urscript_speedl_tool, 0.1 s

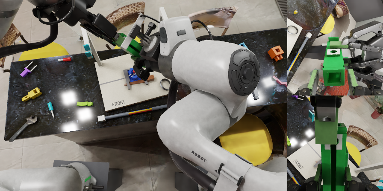R -19 514 306, -49 70 52, 48 -27 83, 33. L -77 473 318, 71 67 -22, 49 -70 -52, 47. Camera 917, -1 95 32, 100 1 0

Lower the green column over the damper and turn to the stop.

speedl(in_tool([0.000, 0.000, 0.000, 0.00, 0.00, 0.00]), a=5) # right
rq_move(255) # right
speedl(in_tool([0.002, 0.001, 0.007, -0.01, -0.02, -0.05]), a=5) # left
rq_move(115) # left
